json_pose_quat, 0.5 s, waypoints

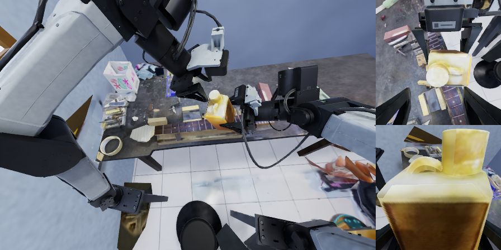R 306 -64 213, 13 90 -42, 98 -4 21, 82. L 311 5 313, 13 -59 -80, -98 7 -21, 63. Camera 46 -13 564, 49 16 -86, 18 -98 -8
{"right": {"position": [0.306, -0.064, 0.213], "rotation": [0.305, -0.568, -0.621, -0.446], "gripper": 0.082}, "left": {"position": [0.311, 0.005, 0.313], "rotation": [0.152, 0.624, -0.714, 0.280], "gripper": 0.063}}

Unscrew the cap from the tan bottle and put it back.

{"right": {"rotation": [0.304, -0.567, -0.622, -0.445], "gripper": 0.066}, "left": {"position": [0.314, -0.010, 0.299], "rotation": [0.163, 0.625, -0.712, 0.275], "gripper": 0.062}}
